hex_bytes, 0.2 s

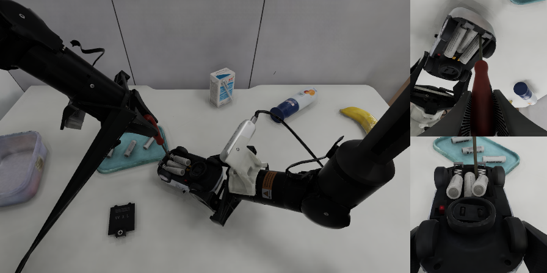R 5 397 241, -75 49 44, 47 -8 88, 80. L -103 299 289, 59 80 10, -13 -2 99, 19. Camera 465, 0 75 66, 100 -1 0

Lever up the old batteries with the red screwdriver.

8007F98008088007FB9D57DE7FD7C3800800800FFF
